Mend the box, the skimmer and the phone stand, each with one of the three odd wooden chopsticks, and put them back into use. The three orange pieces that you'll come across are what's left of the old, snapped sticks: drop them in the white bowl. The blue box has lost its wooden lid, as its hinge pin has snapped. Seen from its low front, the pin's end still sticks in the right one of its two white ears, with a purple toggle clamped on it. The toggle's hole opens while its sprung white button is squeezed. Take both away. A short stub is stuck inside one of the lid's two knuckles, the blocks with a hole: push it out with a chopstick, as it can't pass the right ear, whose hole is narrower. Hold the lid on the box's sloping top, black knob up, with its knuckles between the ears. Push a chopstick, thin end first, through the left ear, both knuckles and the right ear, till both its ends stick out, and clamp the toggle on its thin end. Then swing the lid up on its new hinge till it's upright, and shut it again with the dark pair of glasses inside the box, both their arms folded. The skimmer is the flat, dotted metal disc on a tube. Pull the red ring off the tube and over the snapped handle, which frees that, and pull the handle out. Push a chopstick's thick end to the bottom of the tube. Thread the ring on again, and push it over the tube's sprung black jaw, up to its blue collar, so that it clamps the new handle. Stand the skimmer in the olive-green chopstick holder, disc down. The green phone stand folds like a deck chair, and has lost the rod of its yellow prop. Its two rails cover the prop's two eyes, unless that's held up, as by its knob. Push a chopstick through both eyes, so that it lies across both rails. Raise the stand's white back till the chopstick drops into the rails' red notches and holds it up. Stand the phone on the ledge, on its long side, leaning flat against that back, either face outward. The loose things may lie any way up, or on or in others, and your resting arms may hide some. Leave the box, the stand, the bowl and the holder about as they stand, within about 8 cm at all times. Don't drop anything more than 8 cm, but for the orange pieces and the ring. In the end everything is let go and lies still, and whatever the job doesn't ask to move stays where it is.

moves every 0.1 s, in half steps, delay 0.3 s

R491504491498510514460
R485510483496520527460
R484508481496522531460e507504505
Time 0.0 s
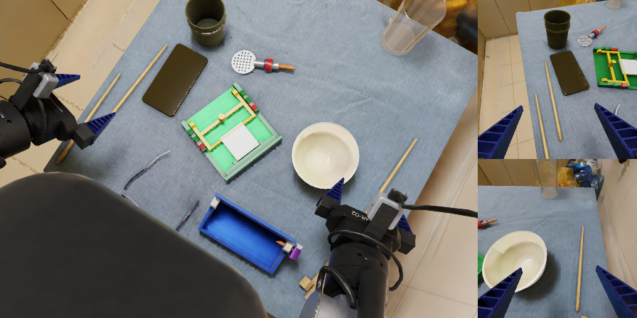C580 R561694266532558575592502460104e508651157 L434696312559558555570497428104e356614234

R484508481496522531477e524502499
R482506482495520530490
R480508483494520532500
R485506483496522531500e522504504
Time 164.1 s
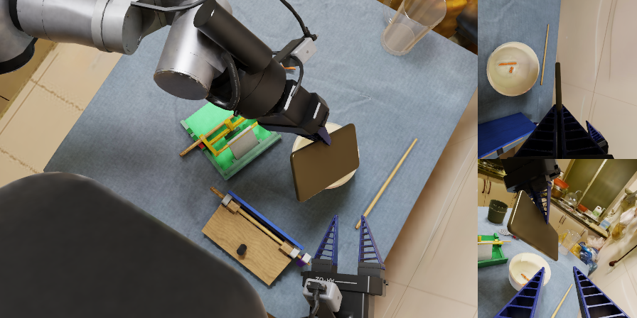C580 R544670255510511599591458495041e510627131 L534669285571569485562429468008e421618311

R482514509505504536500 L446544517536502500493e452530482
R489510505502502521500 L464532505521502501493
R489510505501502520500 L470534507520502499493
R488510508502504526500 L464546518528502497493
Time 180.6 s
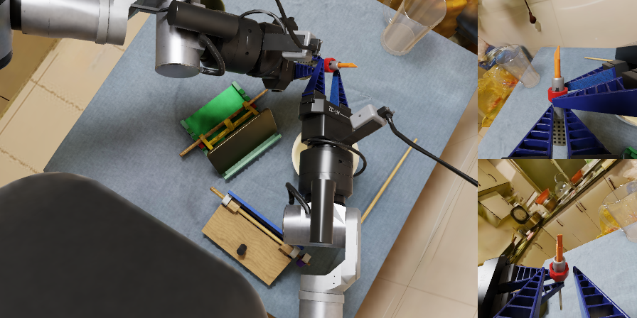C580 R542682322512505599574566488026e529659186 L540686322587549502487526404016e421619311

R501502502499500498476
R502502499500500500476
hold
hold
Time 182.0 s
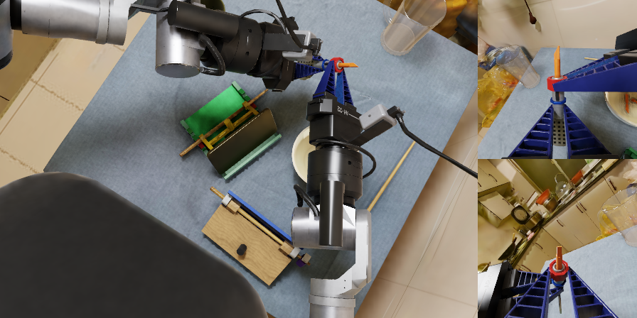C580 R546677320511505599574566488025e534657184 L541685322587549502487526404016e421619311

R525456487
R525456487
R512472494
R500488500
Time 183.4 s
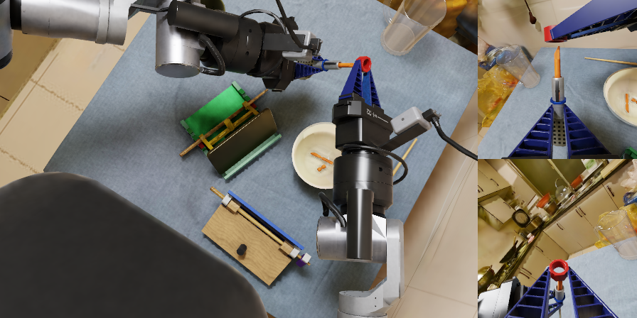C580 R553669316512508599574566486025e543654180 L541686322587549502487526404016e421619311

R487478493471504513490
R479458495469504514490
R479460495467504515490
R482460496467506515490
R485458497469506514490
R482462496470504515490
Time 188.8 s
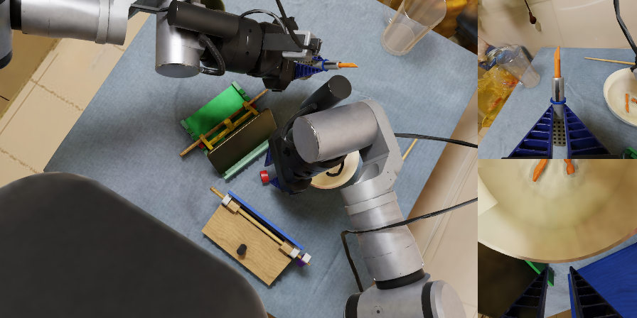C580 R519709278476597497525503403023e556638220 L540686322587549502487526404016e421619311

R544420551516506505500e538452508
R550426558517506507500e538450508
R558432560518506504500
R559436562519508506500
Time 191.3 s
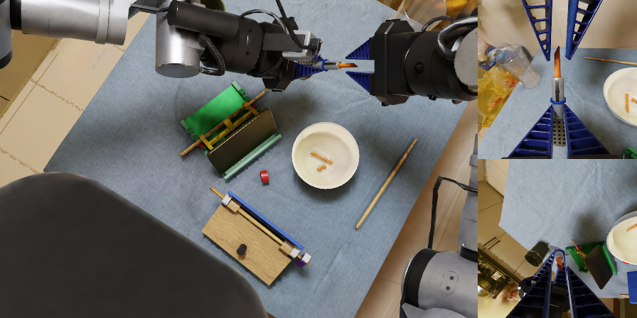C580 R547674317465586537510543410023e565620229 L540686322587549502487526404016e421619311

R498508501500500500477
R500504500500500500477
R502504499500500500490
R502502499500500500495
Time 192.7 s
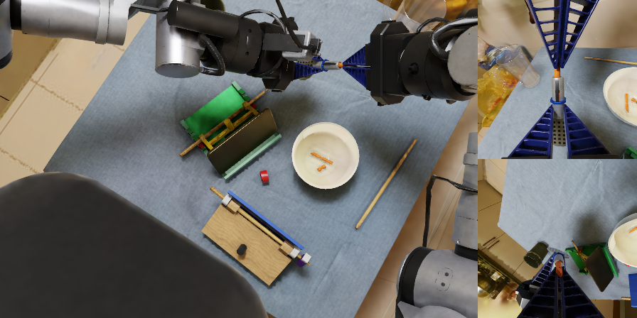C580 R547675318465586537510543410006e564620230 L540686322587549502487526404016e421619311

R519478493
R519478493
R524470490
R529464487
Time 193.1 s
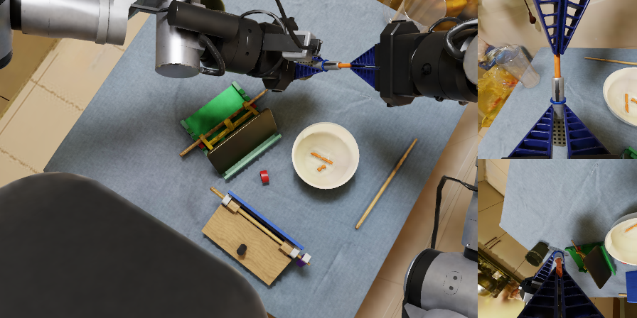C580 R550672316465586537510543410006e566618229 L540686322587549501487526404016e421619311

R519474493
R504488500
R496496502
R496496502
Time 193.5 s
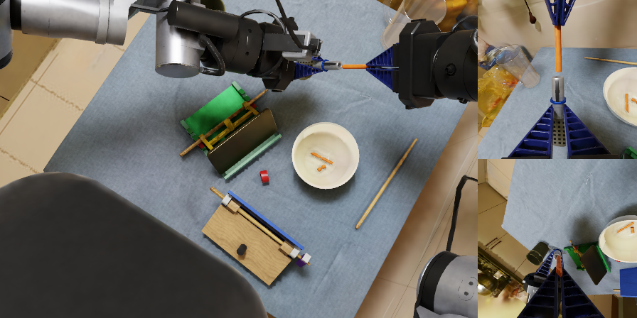C580 R555667314465586537510543410006e568616228 L540686322587549502487526404016e421619311

R496496502
R496496502
R498496501
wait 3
R494524483499490498495
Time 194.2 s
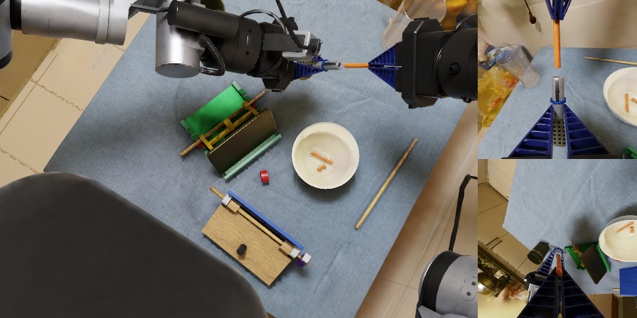C580 R555666314465586537510543410006e568616228 L540686322587549502487526404016e421619311

R488550468499480498495
R486560464495480498495
R486558464495482498495
R487560462496478497495
R488560463497480499495
R489558465497482499495
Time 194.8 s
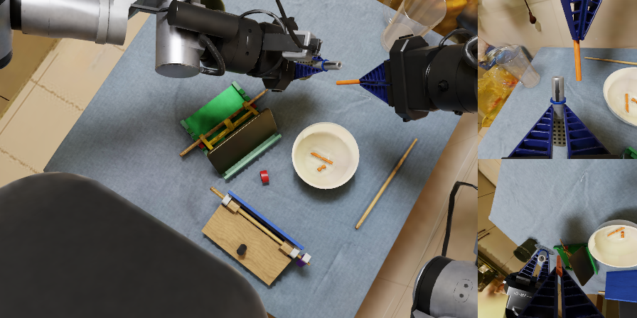C580 R552677307461587530526542413006e567620226 L540686322587549502487526404016e421619311

R487562462496480497495
R488558463495482498495
R489558465495482498495
R490562463496478497495
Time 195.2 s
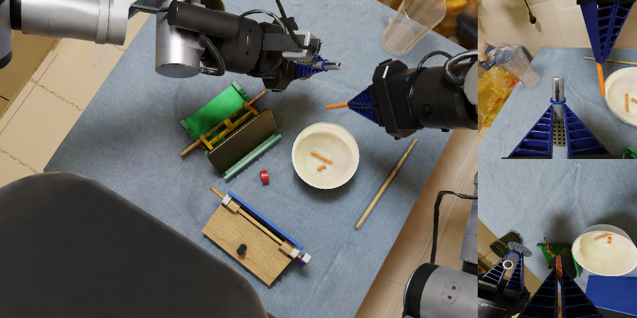C580 R550687301459588524538540417006e566623225 L540686322587549502487526404016e421619311

R490558463496480497495
R490558463496482497495
R487562462496480497495
R488558463496482497495
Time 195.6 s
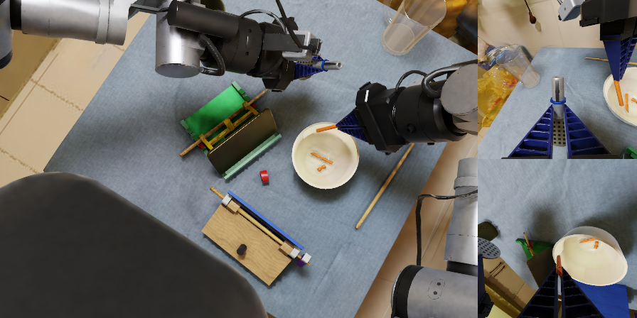C580 R547698294457589516551538423006e563626225 L540686322587549502487526404016e421619311

R496532479497492499524
R501512493498498501524
R502504499500500500517
hold
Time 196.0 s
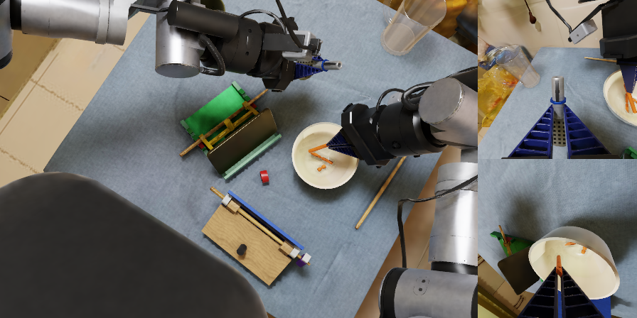C580 R546708288457590509560536429019e561629226 L540686322587549502487526404016e421619311

hold
hold
hold
hold
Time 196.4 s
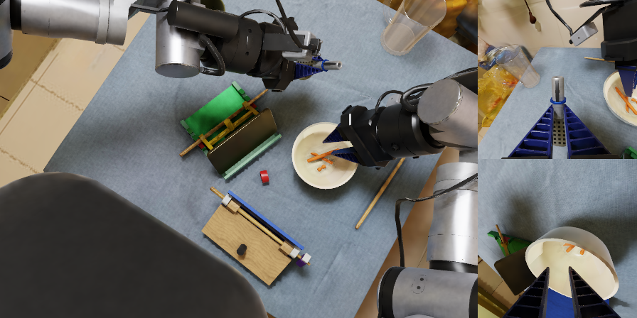C580 R545708288457590509560537429028e562628225 L540686322587549502487526404016e421619311

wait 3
R526468485495496491500
R553436471494490483500
R563446470496486479500
R561472471495488478500
R555486467493490481500
R555496472494488483500
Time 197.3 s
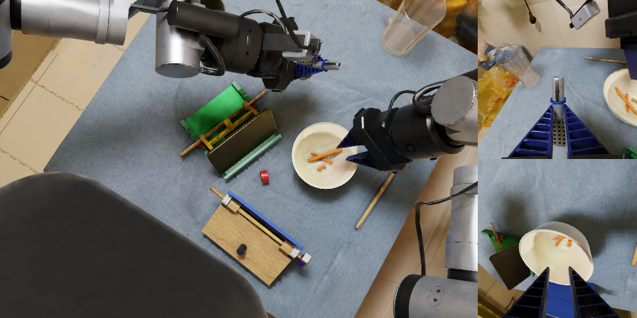C580 R556700282467594503568526432028e566625223 L540686322587549502487526404016e421619311

R559508470494488480500
R554512470493492481500
R544528475494492485500
R538544478496492488500
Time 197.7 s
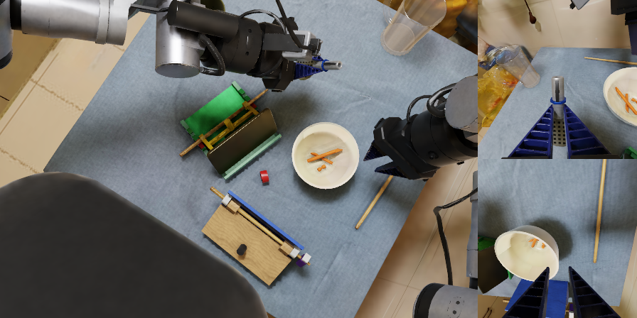C580 R568700276481598497576513436028e569622221 L540686322587549502487526404016e421619311

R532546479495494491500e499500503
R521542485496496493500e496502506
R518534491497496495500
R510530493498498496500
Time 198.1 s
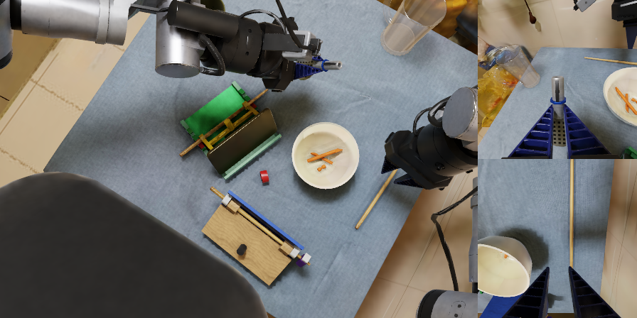C580 R575707272488599493579505439028e569623220 L540686322587549502487526404016e421619311

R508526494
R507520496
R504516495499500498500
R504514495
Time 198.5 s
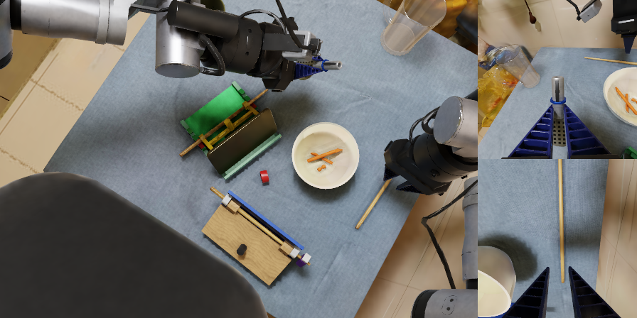C580 R578714271492599492580502441028e568624221 L540686322587549502487526404016e421619311

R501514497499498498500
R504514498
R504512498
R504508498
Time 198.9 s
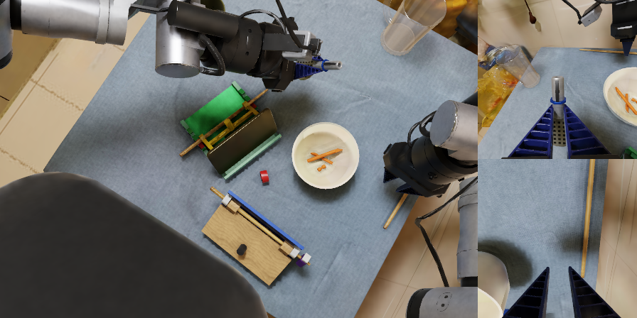C580 R579717270493599492581501441028e567625222 L540686322587549502487526404016e421619311

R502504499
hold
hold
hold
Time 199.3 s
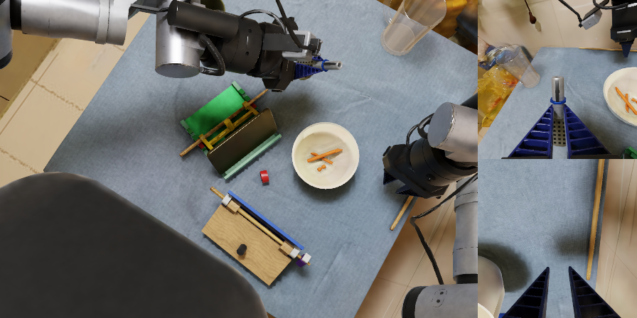C580 R579718270494599492581500441028e566625222 L540686322587549502487526404016e421619311

R523502497501496493500
R541504492502496490500
R543502492503496492500
R524502494
R518500495500498496500
R521502496502498495500
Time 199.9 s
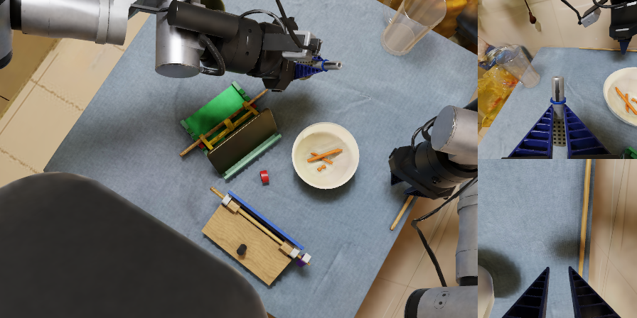C580 R586719269499600493582497443028e567625222 L540686322587549502487526404016e421619311

R522500495502498495500
R516500496
R513500500501498497500
R513500500
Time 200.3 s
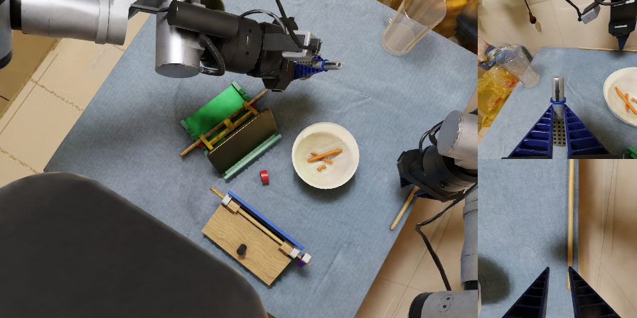C580 R590719268502600494583495444028e568624221 L540686322587549502487526404016e421619311

R513500500503498496500
R515498499
R510500497501500497500
R504500500
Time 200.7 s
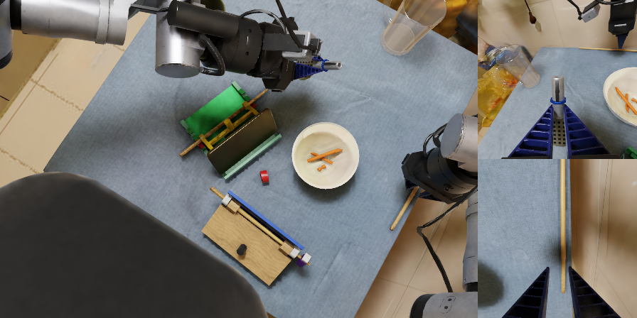C580 R593719268504600495583493445028e568624220 L540686322587549502487526404016e421619311

hold
hold
hold
R500512500501500502489
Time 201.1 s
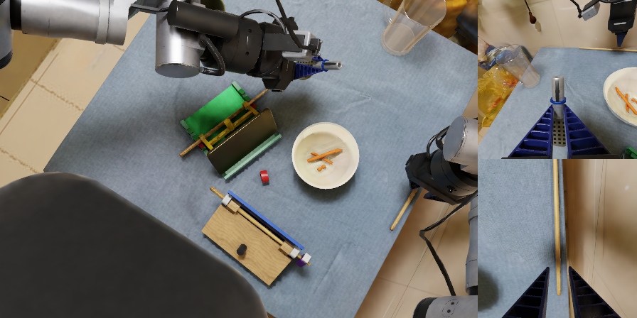C580 R594719267506600495583493445028e568624220 L540686322587549502487526404016e421619311

R500522500502500504489
R501524497502502504494
R502518499
R499514498502500504500
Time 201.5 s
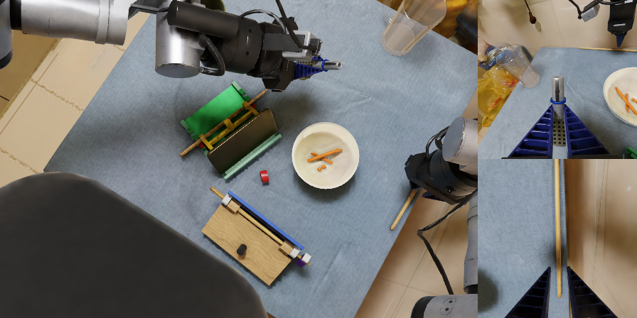C580 R594722267505600496584494446019e568625220 L540686322587549502487526404016e421619311

R499512498
R502512499
R500512500
R501510502
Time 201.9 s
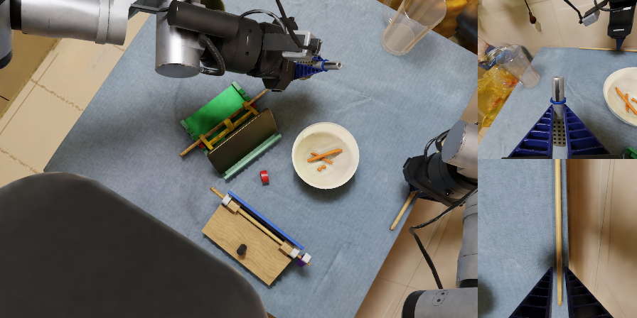C580 R594725267503600497584496445018e566626222 L540686322587549502487526404016e421619311

R501506502
R499502503501502502482
R499500503501502502482
R500498500500500500494
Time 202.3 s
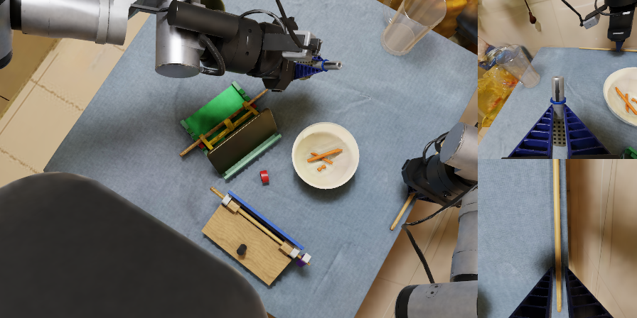C580 R594727267503600497584496445018e565627223 L540686322587549502487526404016e421619311

R500498500500500500495
R500500500500500500495
hold
hold
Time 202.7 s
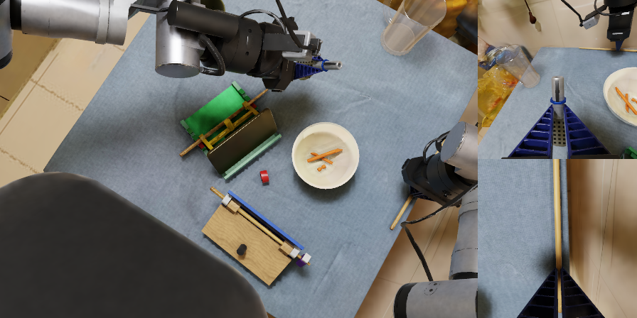C580 R594727267502600497583496445006e564627224 L540686322587549502487526404016e421619311

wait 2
R499470503 L484500486484496499490
R497440504 L467500470470490499490
R496454506 L475502477481494503490e471504497
R480466522506498504495 L481500476483496502490
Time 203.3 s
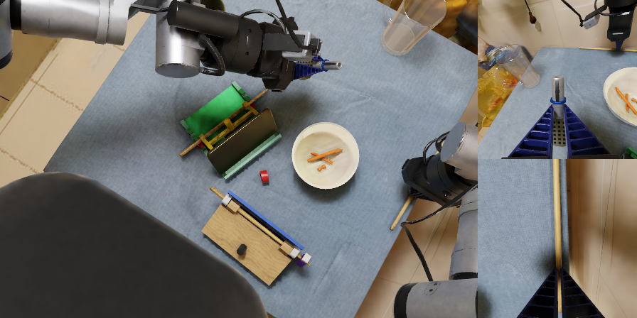C580 R594725267502600496583496444006e566626222 L539685322587548501489521403016e420619311

R469460532505498506495 L477498476478492500490
R470454538507498505495 L470502473476492501490
R468454543507498505495 L472502472479494502490
R466454544508496507495 L473500473478494500490
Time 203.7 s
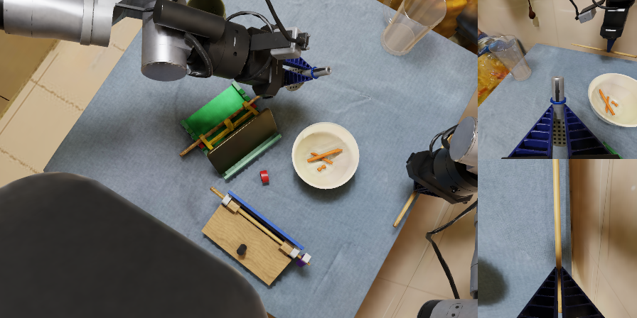C580 R590715271500600499584500445006e570623219 L533685316587549497495503400016e414618311

R463452550508498507495 L472502472476492501490
R476470532505500504495 L482502482486496503490
R474470533507498505495 L484500481485496501490
R467462537507498505495 L478500480480494501490
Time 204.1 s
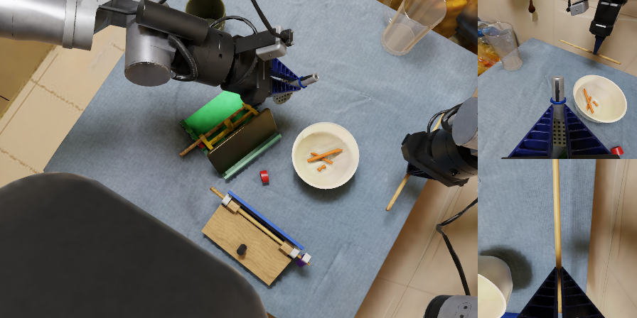C580 R583706280495600504584506446006e570620220 L528685311587549494500487401016e409617310

R462450549508498507495 L473502473479494502490
R476468532505498504495 L481502480487496500490
R478470532505498504495 L481502480485496501490
R469462536505498506495 L476502474479494502490
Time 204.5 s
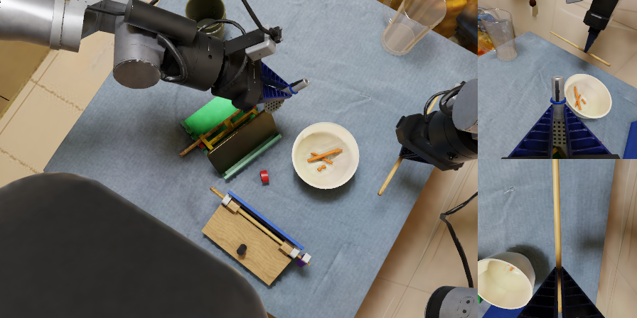C580 R577699287491599508585512448006e570618223 L524685308587549492505475403016e405616310

R462452549508498507495 L473502473479494502490
R478470532506500504495 L482502482485496501490
R475472531505500506495 L482500482485496501490
R465464536506498508495 L477498476478492500490
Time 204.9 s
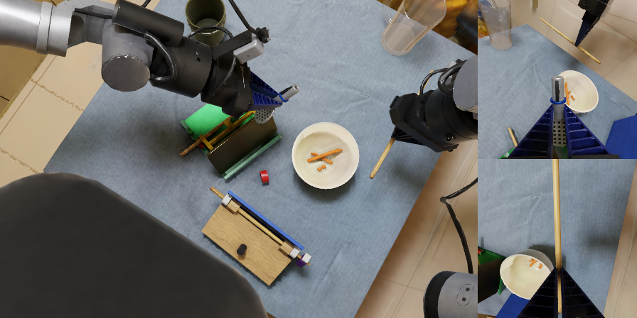C580 R571691294487598512585517450006e569616227 L519685304587548489509463408016e401617308

R457456547508498507495 L470500473476492501490
R451462541508498507495 L469502471476492501490
R442468536509498509495 L470500473474492502490
R445472533509498509495 L472500472476494501490
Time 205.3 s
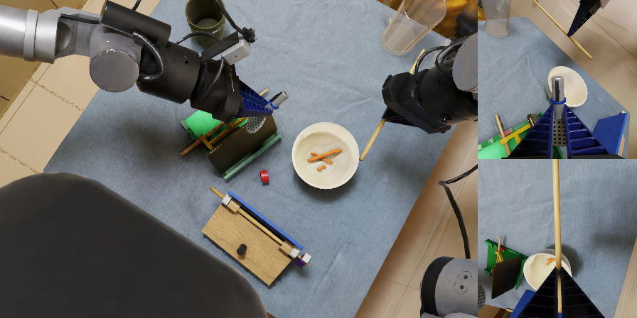C580 R564685302482597517584524452006e567614230 L514685299587547486514449415016e395619305

R441480530511496508495 L473498473478494500490
R435484527511496508495 L470500473476492501490
R430490520509496509495 L471500474476492501490
R430494518509498509495 L473500473476492501490
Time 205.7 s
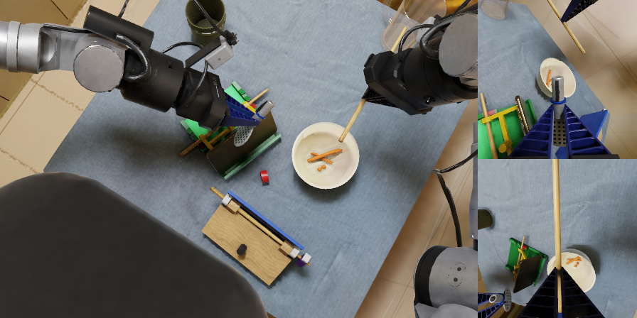C580 R552680308476594523583532455006e565615232 L509685294588545483519435426016e389621301

R429498514510498511495 L473500473477492503490
R426500513510496511495 L472500472477494503490
R453500508505498506495 L483500480485496501490e481510480
R453500508505498506495 L482500482485496501490
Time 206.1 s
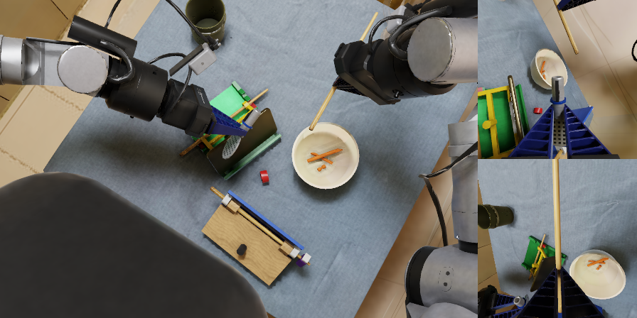C580 R538679311469591528582540459006e564618232 L503685289588543481524424439016e384623296

R441500512508498507495 L479498477479494499490
R423500512509496509495 L473500473478492500490
R452500507505498506495 L483500480485496501490
R458502506505498504495 L484498481485496501490
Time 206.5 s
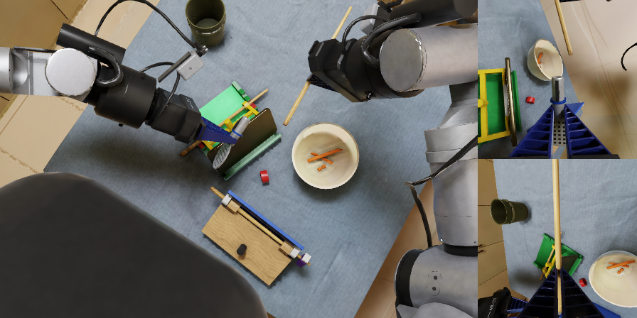C580 R528678314465588532580546462006e562621231 L499685286589541480526418449016e380624293

R454500508505498506495 L482496482482494500490
R447500507505498506495 L480500479485496501490
R460502505505500504495 L486500485487496500490
R468502503505498504495 L486498487488498499490
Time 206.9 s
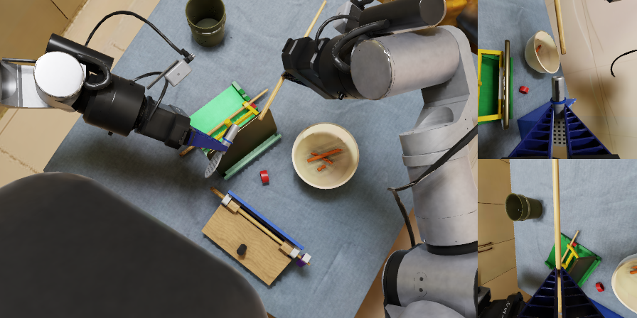C580 R517678316460585535579551466006e560624231 L495685282589539478529412462016e376624288

R480502501 L493500490494498501490
R487502496 L498500496
R487502491
R487504488e495516491
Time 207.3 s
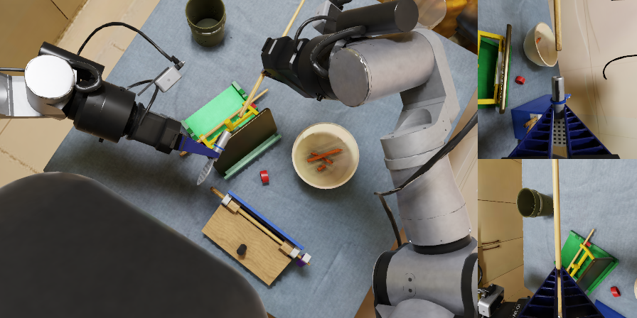C580 R511678316458583537578554467006e558626231 L493684280590538478530410468016e374624286

R493504490e495516491
R491502491
R492500493
R492500493
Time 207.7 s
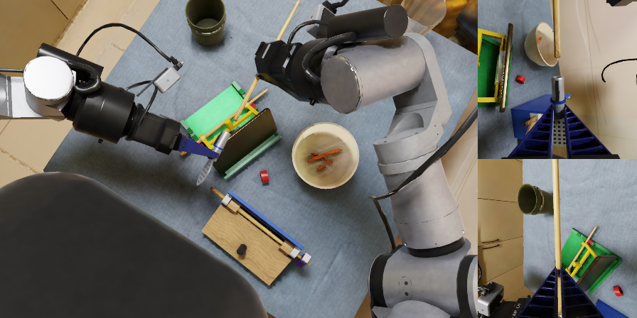C580 R509679314458583537578554468006e558628231 L493684280590538478530410468016e374624286

R494502492501500502495
R496504493
hold
hold
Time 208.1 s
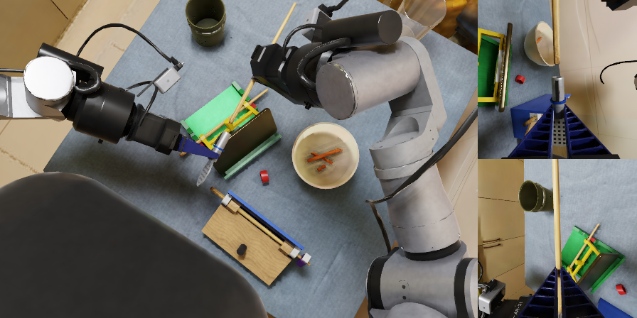C580 R508679313457582537577555468006e558629230 L493684280590538478530410468016e374624286

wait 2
R503500496
R503502492
R501502488500502500495
R501502488
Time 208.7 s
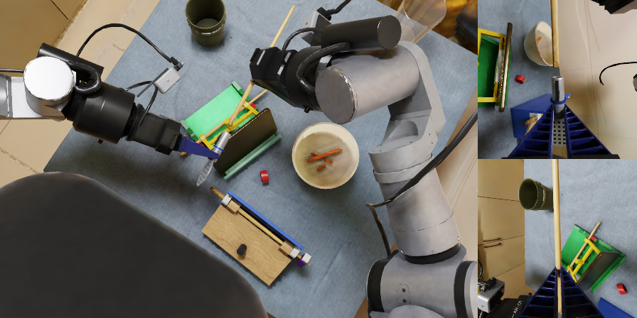C580 R508679313457582537577555468006e558630228 L493684280590538478530410468016e374624286

R499500494
hold
hold
hold
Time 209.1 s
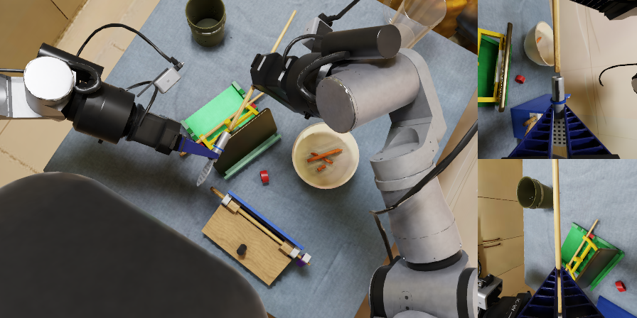C580 R508680311457582538577555467006e559630227 L493684280590538478530410468016e374624286

R499500498500502500495
R497500499
R495500496
R494502492
R494504488
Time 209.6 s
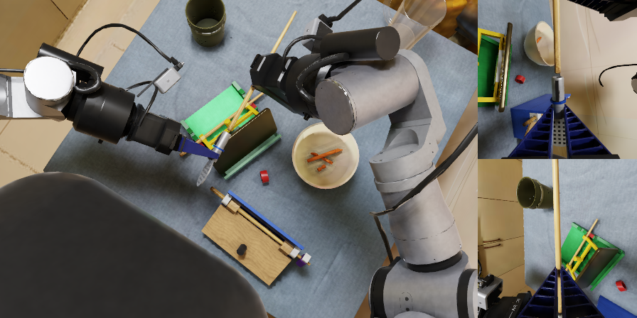C580 R508679310458582538577555467006e559631226 L493684280590538478530410468016e374624286

R495504487
R495502489
R495502489
R495502491
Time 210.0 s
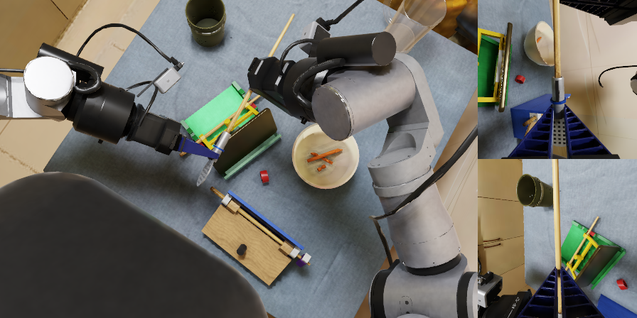C580 R507680309458582538577555467006e559631225 L493684280590538478530410468016e374624286

R497502495
hold
hold
R495504491
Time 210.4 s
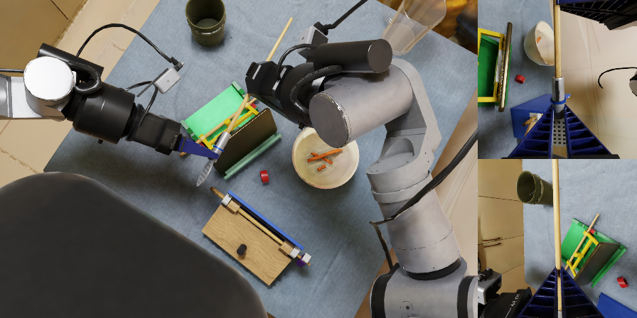C580 R506680308458582538577555467006e559632224 L493684280590538478530410468016e374624286

R491504482498502501495
R487506480
R487504480
R490504485
R491504487
